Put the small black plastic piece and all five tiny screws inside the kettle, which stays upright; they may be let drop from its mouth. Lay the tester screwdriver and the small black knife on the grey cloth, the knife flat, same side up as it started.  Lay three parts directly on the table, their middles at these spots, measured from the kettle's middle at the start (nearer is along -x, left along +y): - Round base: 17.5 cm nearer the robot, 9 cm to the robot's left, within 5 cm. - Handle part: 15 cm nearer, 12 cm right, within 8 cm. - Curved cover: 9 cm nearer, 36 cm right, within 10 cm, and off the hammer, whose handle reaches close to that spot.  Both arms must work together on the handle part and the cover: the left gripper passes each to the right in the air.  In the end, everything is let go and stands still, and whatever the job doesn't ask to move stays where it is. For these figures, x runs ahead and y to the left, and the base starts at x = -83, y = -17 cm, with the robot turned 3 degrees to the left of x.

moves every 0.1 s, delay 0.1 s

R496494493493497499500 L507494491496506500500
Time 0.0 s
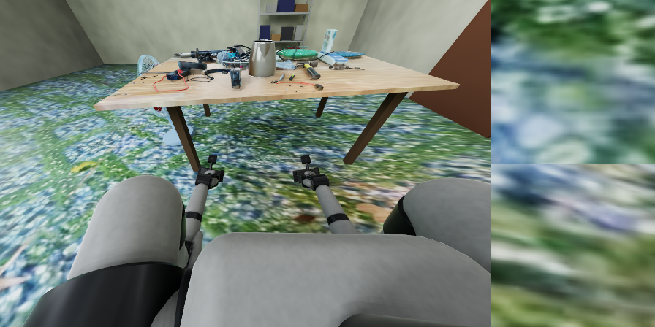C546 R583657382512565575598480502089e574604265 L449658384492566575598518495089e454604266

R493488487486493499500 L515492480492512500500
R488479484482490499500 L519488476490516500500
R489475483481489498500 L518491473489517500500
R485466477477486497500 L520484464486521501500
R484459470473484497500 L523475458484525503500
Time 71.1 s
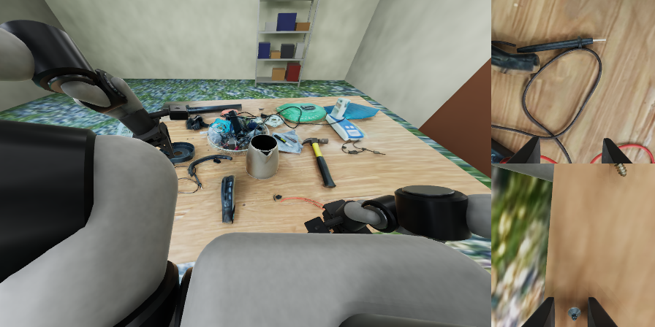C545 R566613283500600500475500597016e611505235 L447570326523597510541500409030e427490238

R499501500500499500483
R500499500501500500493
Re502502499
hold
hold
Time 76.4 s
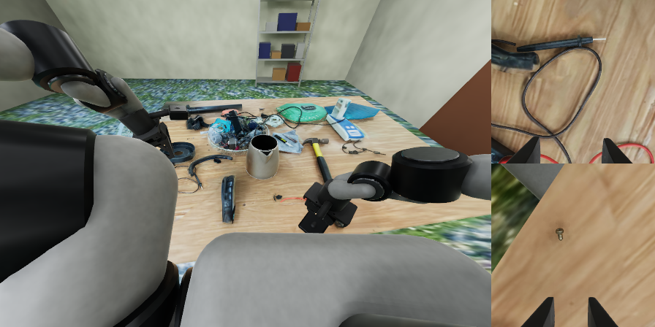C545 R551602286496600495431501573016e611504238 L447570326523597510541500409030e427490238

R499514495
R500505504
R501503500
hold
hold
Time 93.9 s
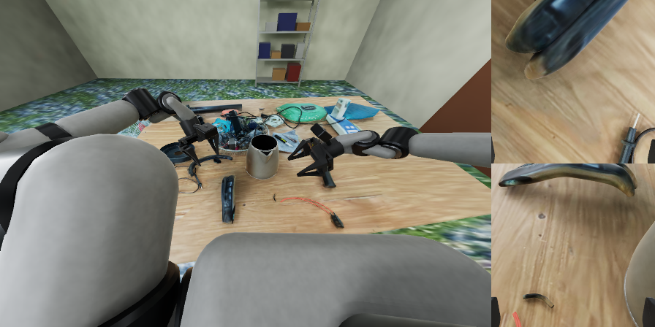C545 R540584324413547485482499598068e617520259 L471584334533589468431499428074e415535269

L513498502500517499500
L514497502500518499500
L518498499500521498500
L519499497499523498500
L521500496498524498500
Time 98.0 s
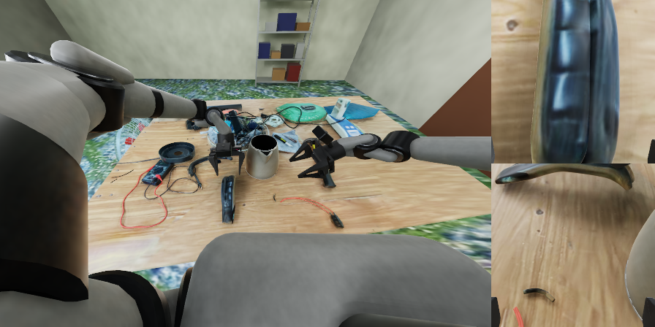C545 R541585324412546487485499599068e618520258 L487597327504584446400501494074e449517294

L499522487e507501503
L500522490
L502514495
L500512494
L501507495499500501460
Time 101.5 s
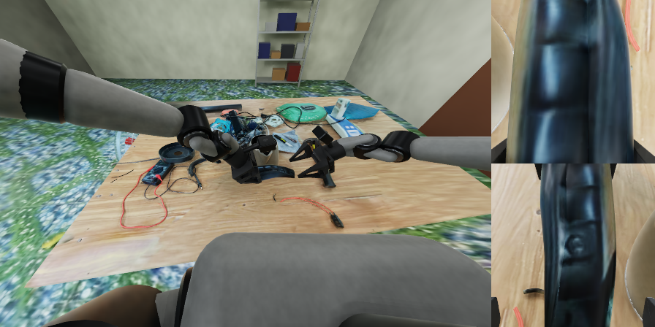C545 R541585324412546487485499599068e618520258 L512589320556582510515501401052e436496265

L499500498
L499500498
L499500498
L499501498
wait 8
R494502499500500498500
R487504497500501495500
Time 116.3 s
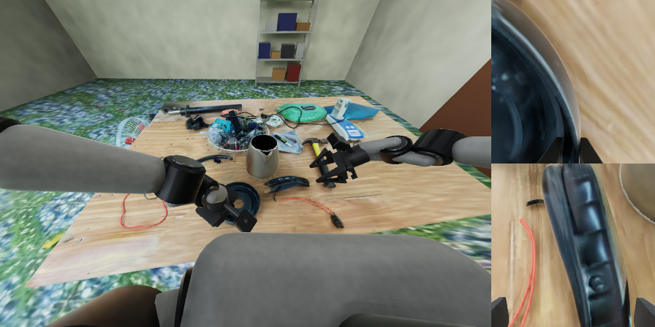C545 R558590322423564500501500600060e618513246 L484608293500600500442500419008e430498254

R500496503
R499496502
R499496502 L500499502
R500496503 L500499502
R500496503
R499496502
R499496502
R500496503
R500496503
R500496503
R500496503
R499496502
R499496502
R499496503
R499496503
R500496503
R499496503
R499496502
R499496502
R500496503
R500496503
R499496502
R499496502
R500496503 L500499500500500500517
R500496503 L500499500500500500517
R499496502 L500499499500500500514
R499496502
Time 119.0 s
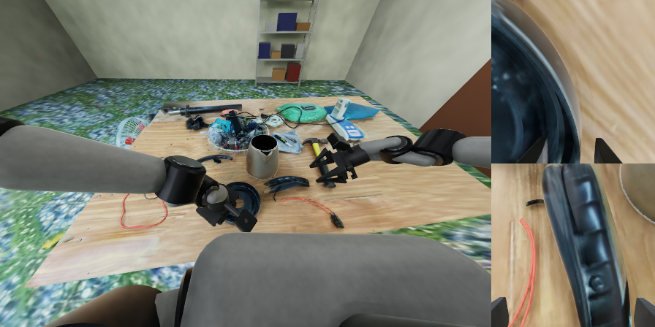C545 R558590322423564500501500600060e618513246 L484608293500600501441501419023e430498254

R500496503
R500496503
R499496503
R499496502 L499492499
R500496503 L500483500
R500496503 L494480508497494498500
R499496502 L490481519496489496500
R499496502 L478486536495481493514
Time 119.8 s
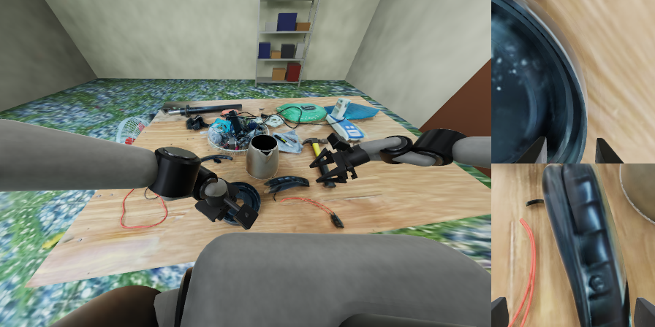C545 R558590322423564500501500600060e618513246 L484602295503600500444501417023e429498250

R500496503 L473491544494476490514
R500496503 L470496547494474489508
R499496502 L471498545494474488500
R499496502 L472498547495474487500
R500496503 L472499548497473486500
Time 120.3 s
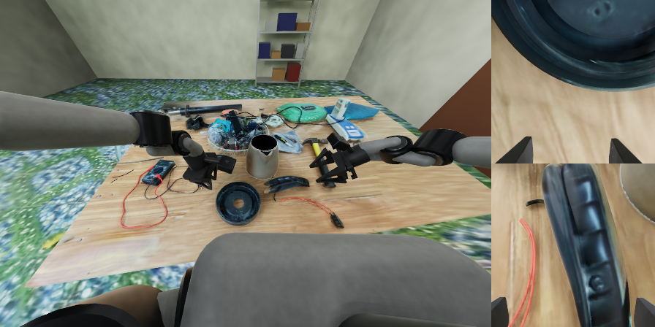C545 R558590322423564500501500600060e618513246 L472597320522598499483502401037e426501253

R500496503 L473500548498474486500e491517518
R500496503 L473501549500474487500e492518519
R499496502 L472504548501473487500
R499496502 L470507547501473488500
R500496503 L478508543502478489500
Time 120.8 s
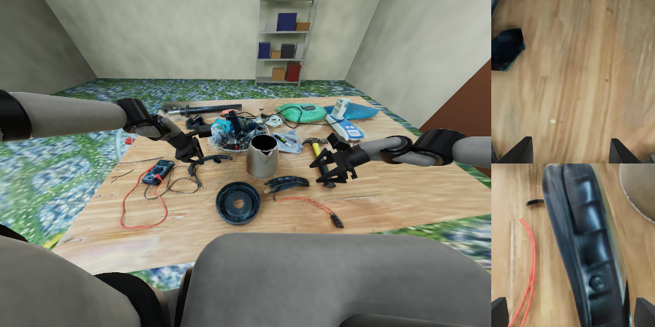C545 R558590322423564500501500600060e618513246 L458596347542589515530502405037e423509262

R500496503 L484506540503481491500
R499496502 L493512523501488494500
R499496502 L500514512500495497500
R500496503 L503509504
R500496503 L502502503
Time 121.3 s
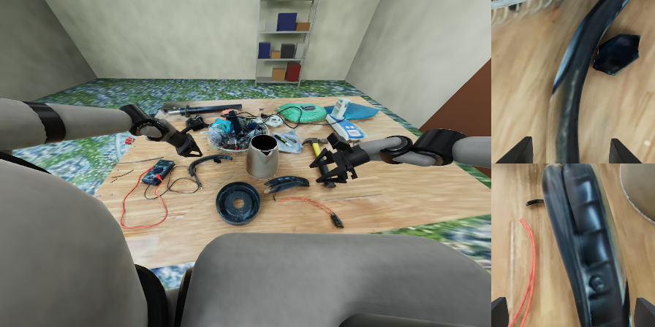C545 R558590322423564500501500600060e618513246 L453600361546584528551500414037e423515269

R499496503 L501498502
R499496502 L501498502
R499496502 L501497502
R500496503 L501497502
R500496503 L501498502
R499496502 L501498502
R499496502 L501498502
R500496503 L501497502
R500496503 L501497502
R500496503 L500498502
R499496503 L500498501
R499496502 L500498501
R499496502
R500496503
R500496503
R499496502
R499496502
R500496503
R500496503
R500496503
R500496503
R499496502
R499497502
R499498502
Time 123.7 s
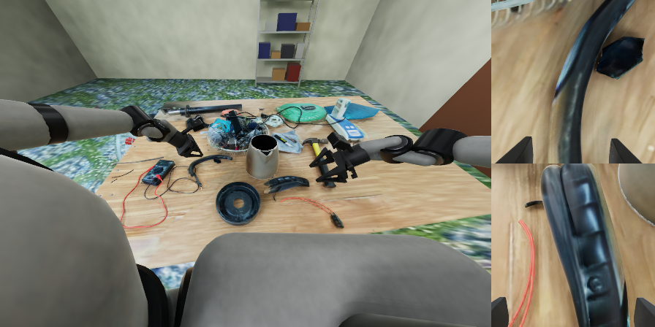C545 R558589322423564501501500600060e618513246 L453601361547584528551500414037e423515270

R500498501
R499498501 L502507503
R499498501 L504514506500502500500
R500498502 L507522505
R500498502 L508526503
R500498501 L506520503
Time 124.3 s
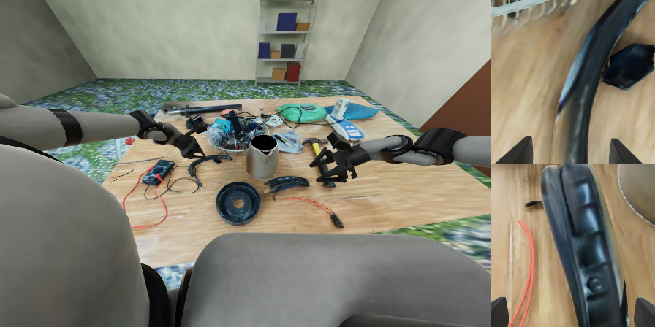C545 R558589322423564501501500600060e618513246 L455606363548583528550500413037e424518273

R499498501 L505514502
R500498501 L502506502500500501463
R500498501 L499502501500500501463
R500498502 L498501500500500501477
R500499502 L498501500500500501479
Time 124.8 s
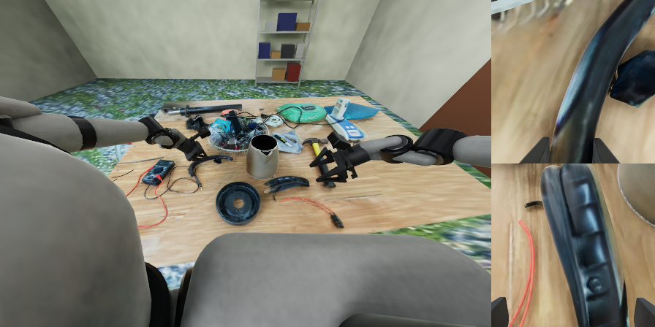C545 R558589322423564501501500600060e618513246 L457610364548584527550499413021e425521276

L498501500500500501479
R499498501 L498501500500500501480
R499498501
hold
L499492499
L499482499
L505474486
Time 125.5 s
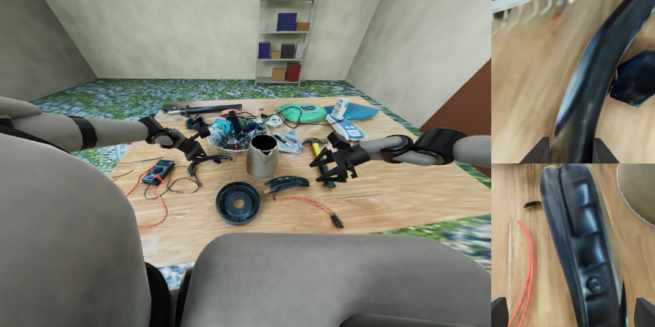C545 R558589322423564501501499600060e618513246 L456610365547584527550500413021e425520275

L511469474
L518473456499502500490
L519476446
L523477440500501500490
L525477442
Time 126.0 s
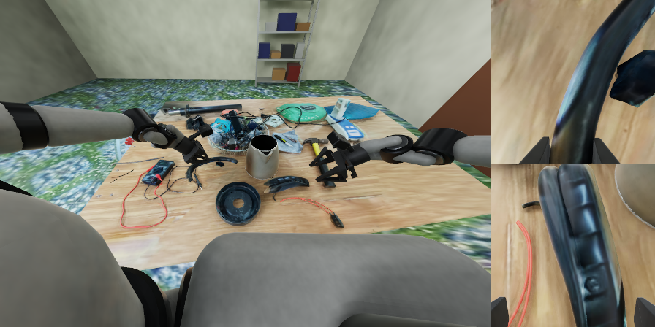C545 R558589323423564501501499600060e618513246 L465598346548584525547499412020e422511261

L533481447501500500490
L541485452501501500490e497494468
L552490459e498499487
L556494464500501499490
R503492494500503501485 L561500469499502499490
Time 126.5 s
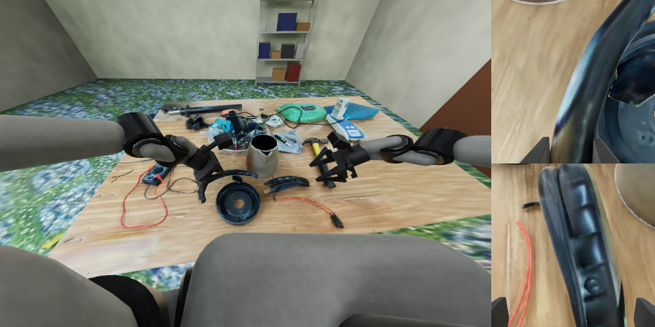C545 R558589323423564501501499600060e617512245 L485591322548584526546502411020e421506248

R506485489500505502485 L567501472499504500490
R514475478500511504492 L569503477499504500490
R520469470501515506500 L569504480499504499490
R522488465502518507500 L558504484499504500490
R521508466503518507500 L547504487498504500490e530500544
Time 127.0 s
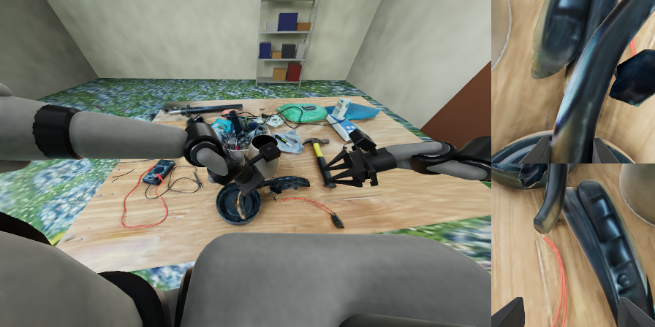C545 R562580312420558515518500598044e614506231 L516592312549583525543502410020e427510269

R506517477500511504500 L537503491e530494533
R493514492500504501500 L531502497
R491505502 L520500496
R495503499 L506500497e509493503
R498501498 L497500499e502493498
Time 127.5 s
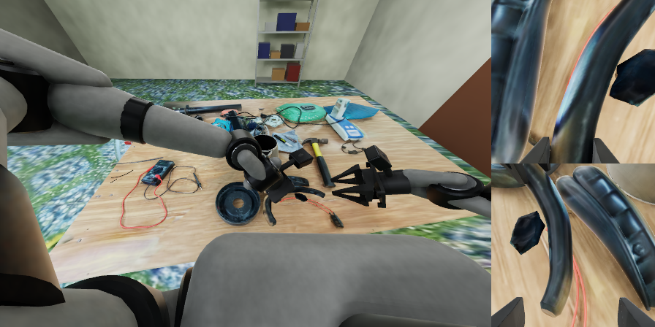C545 R564585306420553528532499595044e611504222 L532593308551583522540500408020e438511284

R499501498
R499501498
R499501498
R499501498
R499501498
R499501498
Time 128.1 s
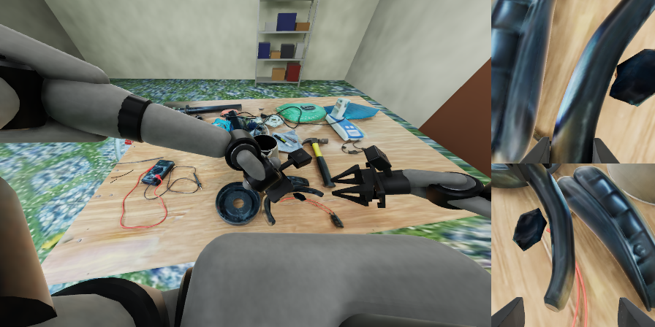C545 R564585306420553528532499595044e611504223 L532593308550584523541501409020e439509283

R499501498
hold
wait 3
R493504499500501500500
R486508499500502500500
R481511500 Le509485497
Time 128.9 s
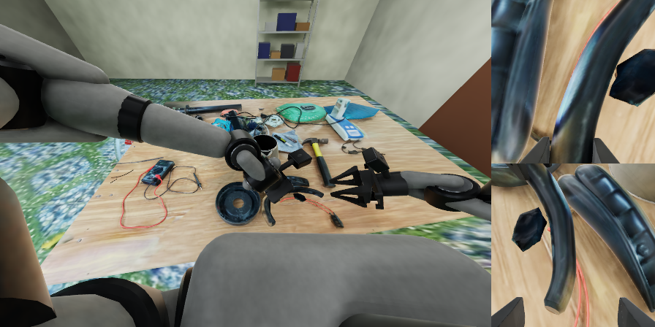C545 R562586305420553528533499595044e612505223 L532593308550584522541500409020e439509283

R482512502499502500500 Le512481495
R483512503 L501497502
R483512504 L503497502
R486511505 L501499501e511486497
R487510504 L501499502e513482495
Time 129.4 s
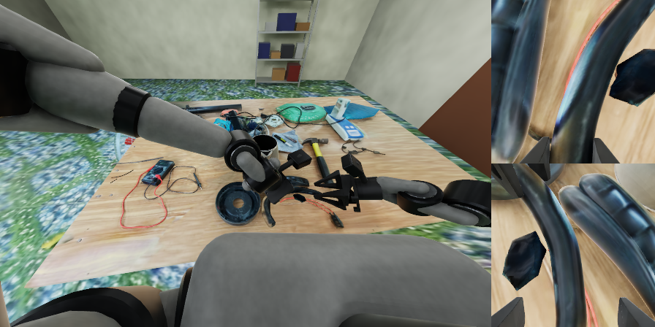C545 R553592307420552530535499594044e614508229 L532594307550584522541499409020e442504281

R493505502499500499460 L500498502
R497502501499500499460 L502497502
R501500501500501499469 L501499501
R501500500500500499483 L501498502
R501500500500500499483 L501498502
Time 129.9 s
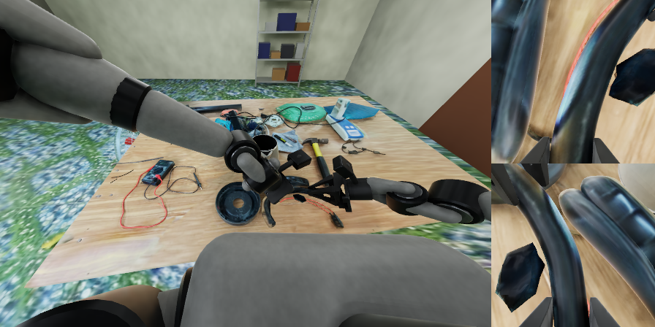C545 R551594308420553530535499594017e615509233 L531594307550584522541499409020e445500280

R501500500500500500483 L501499502
hold
hold
L500499501501500500517
L500499501501500500517
L501498502501500500515
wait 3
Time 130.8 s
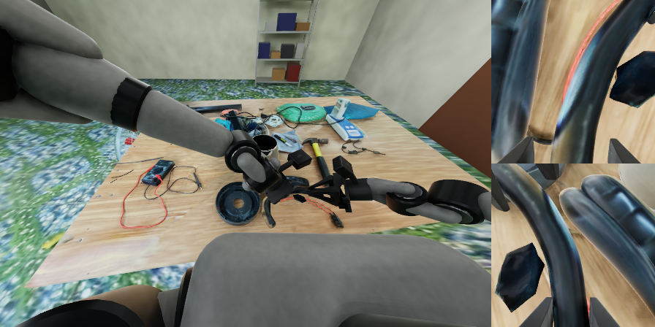C545 R551594308420553530535500594017e615509233 L532594307550584522541499409036e445500280

hold
L494491498
L489482496
R515500504500502500490 L482470492
R530501508500504500490 L480462489e487472444
R541504510499506499490 L482466492e492476448
R542501511500506499490 L485475495
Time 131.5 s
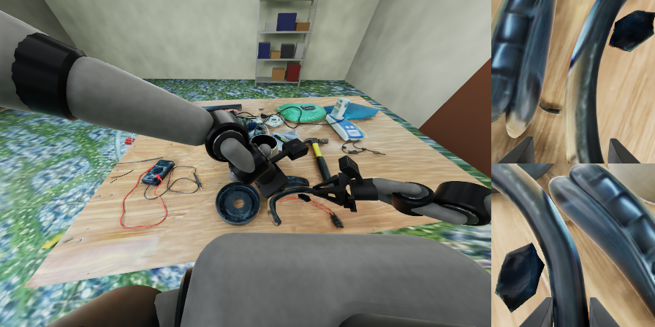C545 R557595309421552532537500593017e615509232 L525582306550583523541501409036e440493266

R551501513500507500490 L493489494
R563504515499509499490 L498496496
R571506517499510499490 L500499496e506493494
R570505516500509500490 L501499496e507492493
R570507517500509500490 L502499497
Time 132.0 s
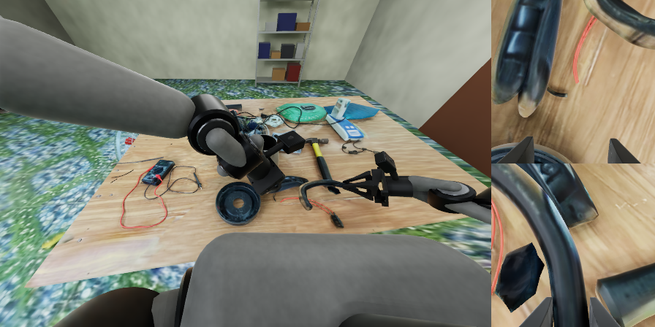C545 R587597316427553543550499587017e616510234 L522578304550584523541501409036e439490256

R566508516499509500490 L502498500
R564510517499509500490
R565512517500509500490
R559515515500508501490 Le507493495
R553519513499507501490 Le508492494
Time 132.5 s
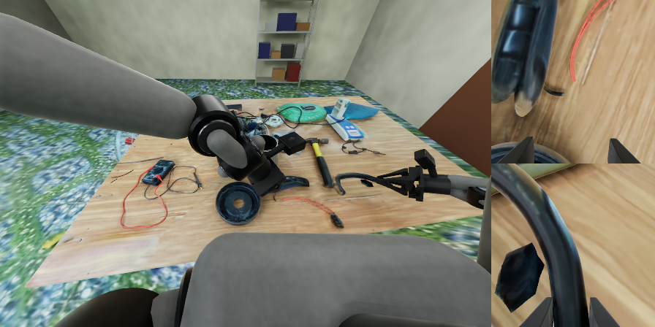C545 R619600324435553554563498578017e619515242 L522578304550584523541501409036e440489256

R535521509499504501490
R520521506500502501490
R506517502
R500512502
R501503501
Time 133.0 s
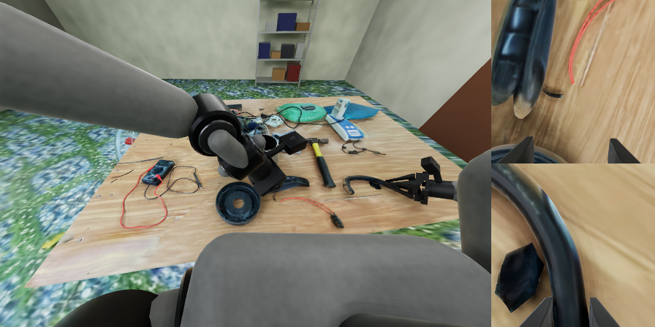C545 R636610327438553558568499573017e621527251 L523578304550584523541500409036e442487254

R500502500
R500502499
R500502499
R500502499
R500502499
R500502499
R499502499
hold
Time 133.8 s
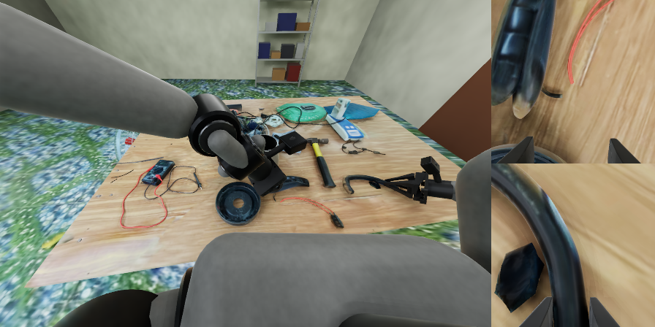C545 R636611328438552559568499573017e621528252 L523578304550584522541500409036e442487254

hold
hold
R500500500499500500517
R500500499499500500517
R500501499499500500515
R501498500
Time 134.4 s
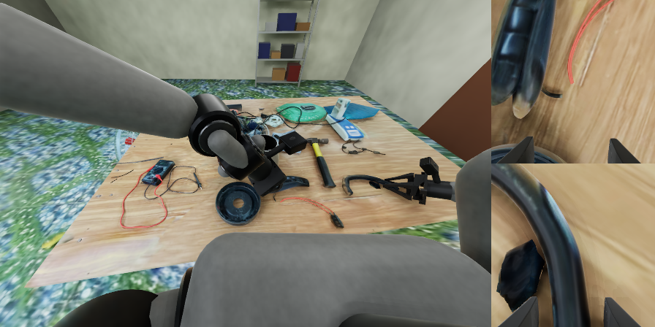C545 R636611328438552559569500573031e622529252 L523578304550584522541500409036e442487254

R501497501
R501497501
R501497500
R505491497
R509484494
R517471488
R525461483
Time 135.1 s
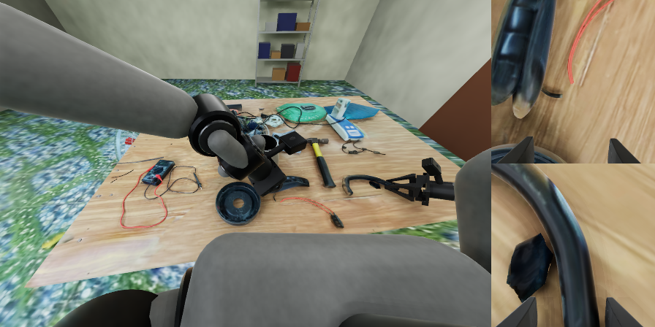C545 R637610326437553557568501574032e621527251 L523578304550584522541500409036e442487254

R527456483
R525458483
R518468488
R514476492
R507486497
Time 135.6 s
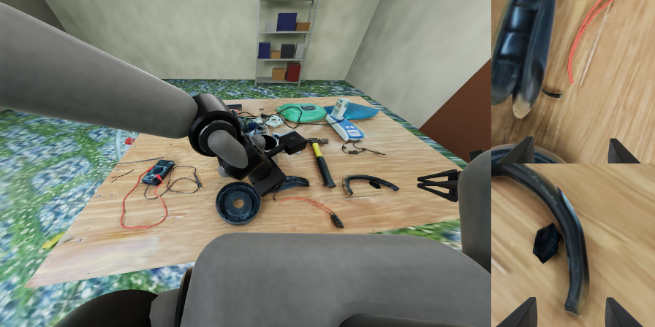C545 R646596317438553557568501573032e621520245 L523578304550584522541500409036e442487254

R504490500
R503492502
R503492501
R503492501
R503492502
R503492501
R503492501
R503492501
R503492501
R503492501
R502493501
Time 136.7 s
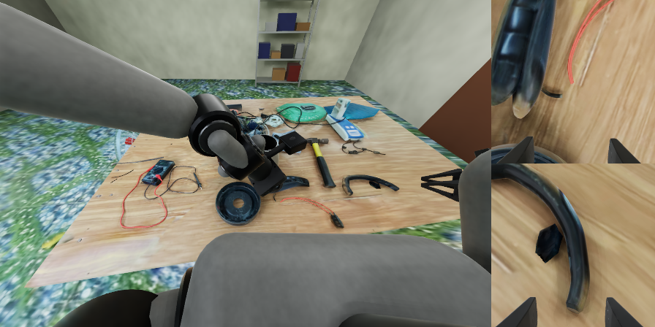C545 R647594317438553557568501573032e620519245 L523578304550584522541500409036e442487254

R501496501
R501498501
hold
hold
hold
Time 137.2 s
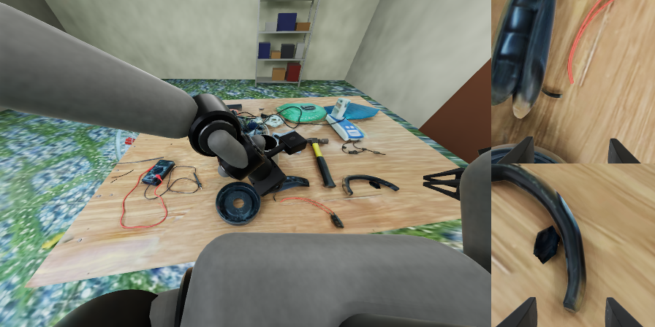C545 R647593317438553558568500573032e620518244 L523578304550584522541500409036e442487254

hold
hold
hold
hold
hold
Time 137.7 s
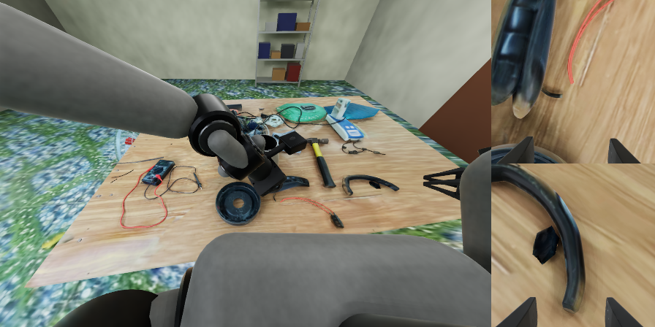C545 R648593317438553558568500573032e620518244 L523578304550584522541500409036e442487254

hold
hold
hold
hold
hold
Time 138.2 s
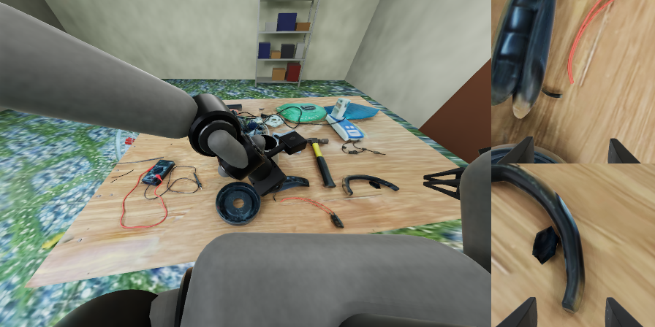C545 R648593317438553558568500573032e620518244 L523578304550584522541500409036e442487254

done
